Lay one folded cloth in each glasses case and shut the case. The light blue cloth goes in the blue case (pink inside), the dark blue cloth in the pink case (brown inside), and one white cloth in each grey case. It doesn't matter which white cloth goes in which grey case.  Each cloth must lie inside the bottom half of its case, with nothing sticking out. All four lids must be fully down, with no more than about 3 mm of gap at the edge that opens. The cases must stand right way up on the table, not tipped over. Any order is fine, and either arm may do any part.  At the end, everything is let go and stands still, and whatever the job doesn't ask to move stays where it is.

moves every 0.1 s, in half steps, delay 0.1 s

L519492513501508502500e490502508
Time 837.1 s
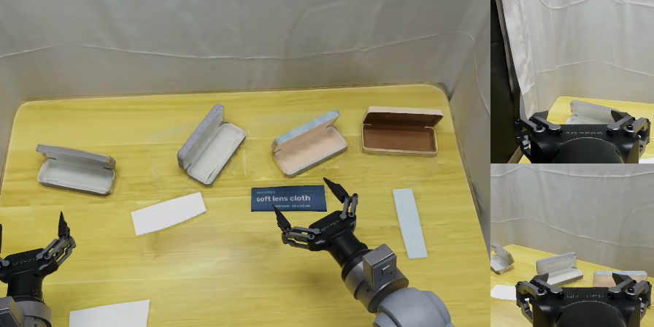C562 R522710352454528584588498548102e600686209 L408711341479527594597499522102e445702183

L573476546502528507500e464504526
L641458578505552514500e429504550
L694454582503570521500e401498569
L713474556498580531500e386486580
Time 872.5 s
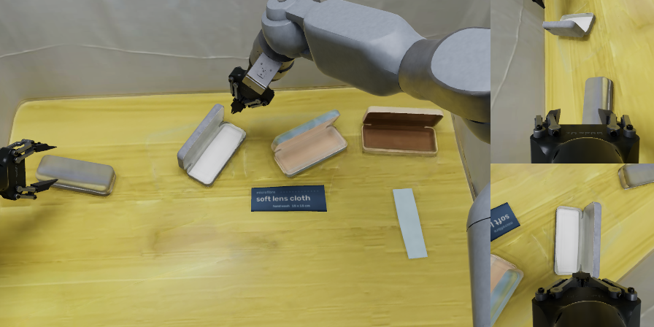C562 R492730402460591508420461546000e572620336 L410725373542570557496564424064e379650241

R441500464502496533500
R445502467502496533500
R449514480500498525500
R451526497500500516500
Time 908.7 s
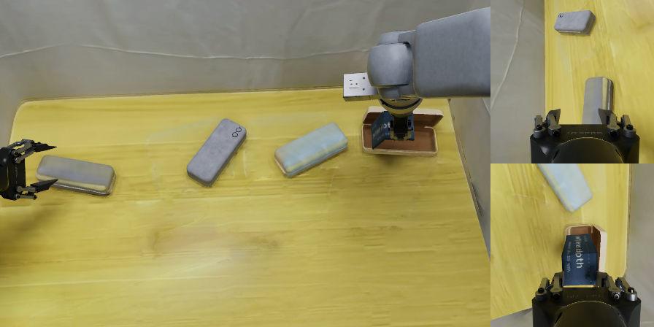C562 R577723391528592526509470595051e581582325 L410725373542570557496564424064e379650241

R486540515
R501540513
R520532509e476520514
R533526507e483512508
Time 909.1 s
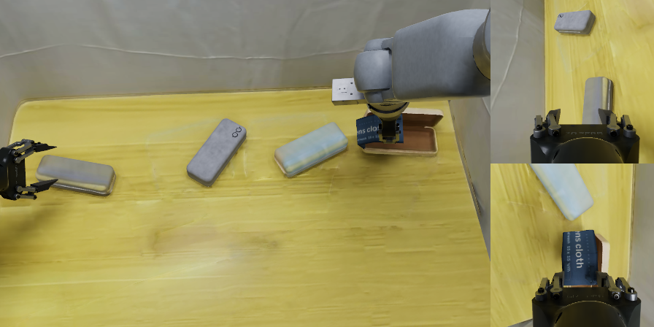C562 R575730393528592526508471595051e574585328 L410725373542570557496564424064e379650241

R556514508
R561514504
R561518504
R561522506
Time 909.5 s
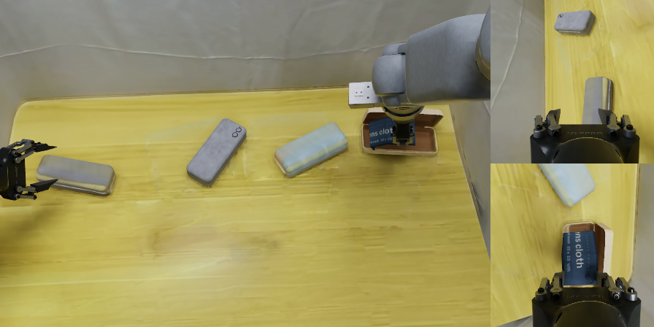C562 R586733395529592526507470595050e575588329 L410725373542570557496564424064e379650241

R556528506
R554530508
R545536510e531538506
R540536513e531542506
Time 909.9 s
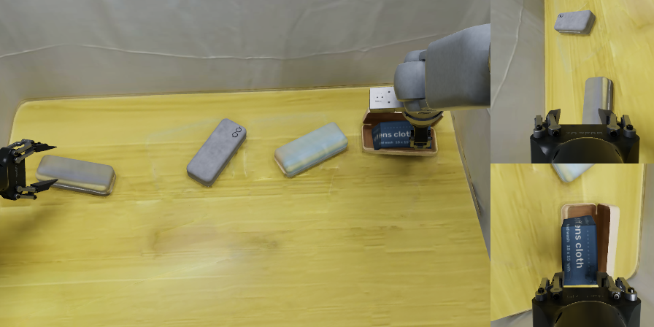C562 R595739396529592527507470595050e579593330 L410725373542570557496564424064e379650241

R527538509
R516534510
R512532511
R512530511
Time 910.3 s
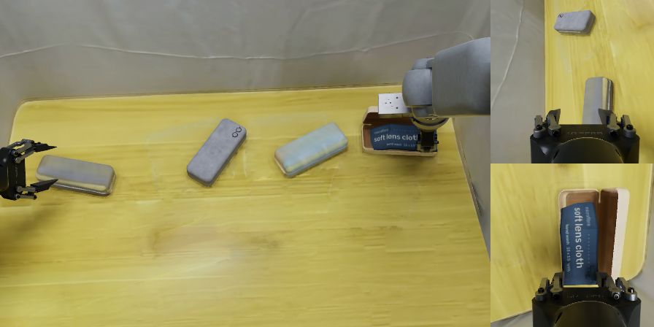C562 R599746398529592526507470595050e582599331 L410725373542570557496564424064e379650241

R509518506501500498514
R504508501501500498505e511510499
Re511504499
hold
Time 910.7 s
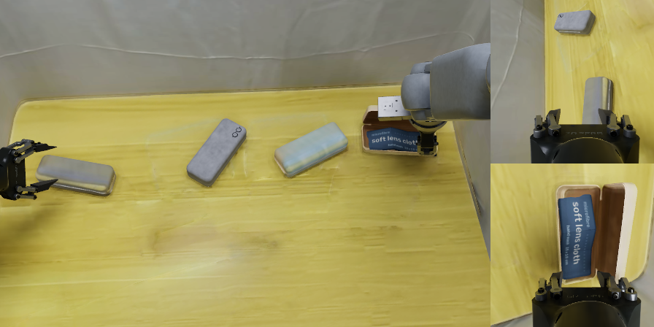C562 R600748399530591527507470595056e582602332 L410725373542570557496564424064e379650241

hold
hold
hold
R500486494
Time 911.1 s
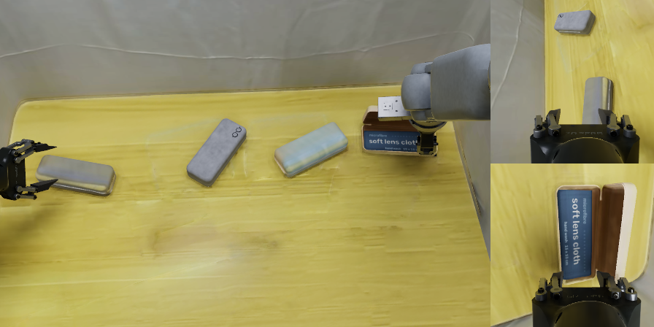C562 R600748399530591527507470595056e583601331 L410725373542570557496564424064e379650241

R499470487
R500448484500500500495
R503436482500500500495
R516428479500500500460
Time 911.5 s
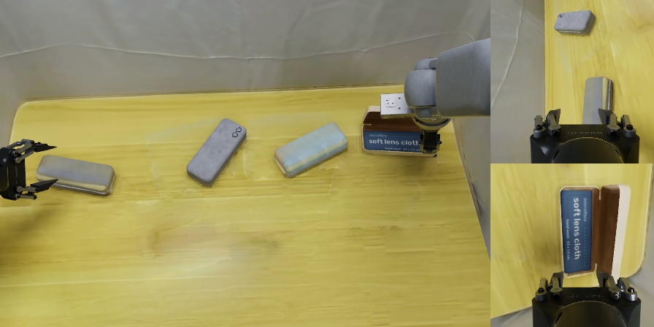C562 R600740396530592527507470595052e585595328 L410725373542570557496564424064e379650241

R529424477500500500460e546438458
R523454483500500500460e539464471
R506484493499502502477
R499500496500500500491
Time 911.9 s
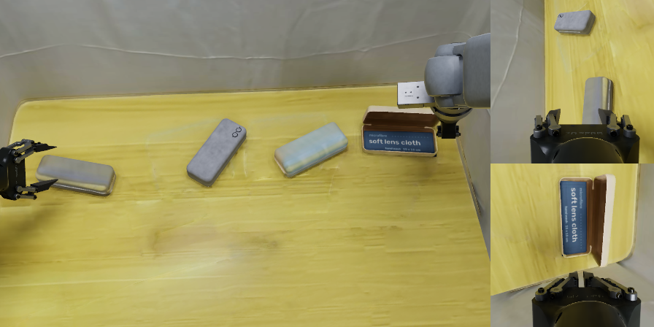C562 R603731393530592526507470595000e590587324 L410725373542570557496564424064e379650241

hold
hold
hold
hold
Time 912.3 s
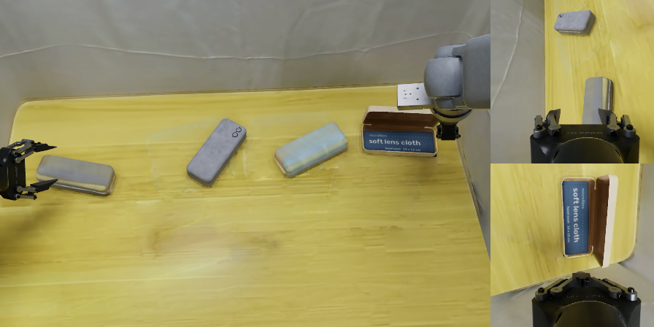C562 R603730393530591527507470595000e592587323 L410725373542570557496564424064e379650241

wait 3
R483498516513498505500
R464496534528498511500
R452498533531498514500
R451500530531496514500
R453498531533496515500
